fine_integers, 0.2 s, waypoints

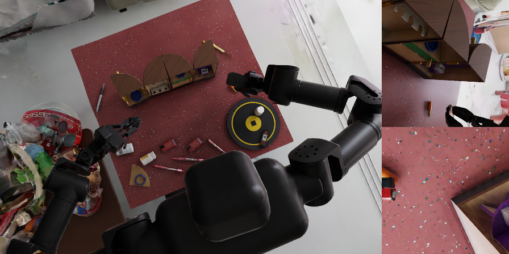R 393 -282 83, 37 17 -91, 81 -55 22, 19. L 369 160 256, 32 -82 -47, -93 -37 0, 0. Camera 138 42 1349, 12 -5 -99, -38 -92 0
39321,-28195,8266,26578,14816,6399,1928,36868,15973,25555,18899,-12895,11383,0

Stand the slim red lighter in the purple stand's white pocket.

39751,-27044,8879,26729,13286,8437,252,36852,15972,25535,18913,-12893,11385,0
